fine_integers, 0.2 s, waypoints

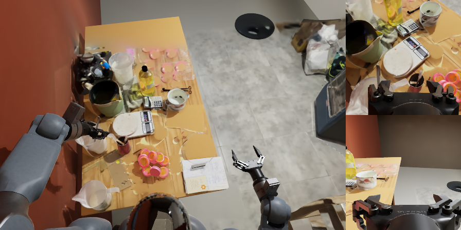R 421 -325 174, 93 28 -26, 28 -96 -4, 103. L 410 299 295, 45 -18 -88, -45 -89 -5, 73. Camera 16 -27 1146, 49 3 -87, 7 -100 1
42122,-32510,17351,-23253,-2952,-17802,10320,40990,29929,29474,28960,-7006,7550,7306

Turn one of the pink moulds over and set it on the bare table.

42122,-32510,17351,-23253,-2952,-17802,10320,40204,25942,25956,28149,-10884,6034,7181
